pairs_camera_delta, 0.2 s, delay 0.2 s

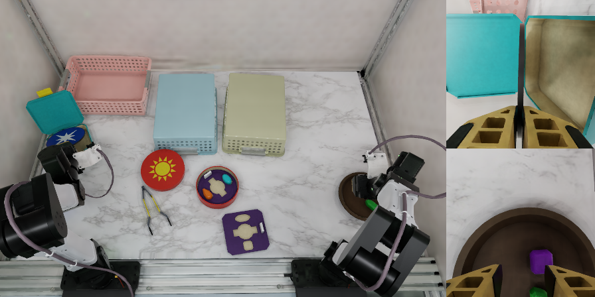R 420 105 992, 6 1 100, 100 -6 -6, 35. L -471 -2 1014, -36 -51 78, 15 80 59, 4. Camera 969, 1 -51 -86

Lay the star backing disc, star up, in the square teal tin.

R: position x=+0 y=+0 z=+0 rotation rx=+0.1 ry=+0.0 rz=+0.0 grip=-1 | L: position x=-1 y=+7 z=+13 rotation rx=-3.1 ry=+1.0 rz=-1.2 grip=-4
